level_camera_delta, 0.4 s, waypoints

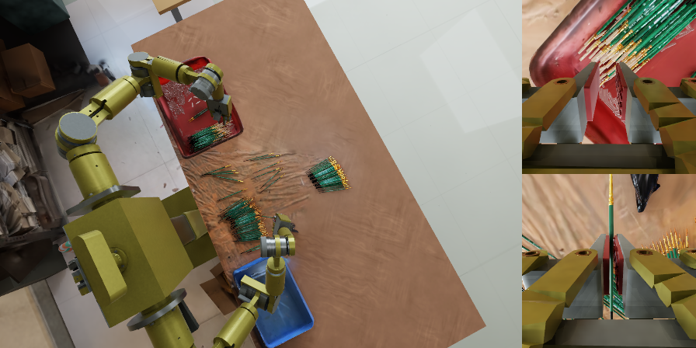R 67 1179 -106, -7 99 15, -23 13 -97, 4. L -176 1175 335, -6 98 -19, -96 0 29, 15. Camera 1287, 0 100 8, 100 0 0

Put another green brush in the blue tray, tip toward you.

R489495421493548526496 L573501460500447500502
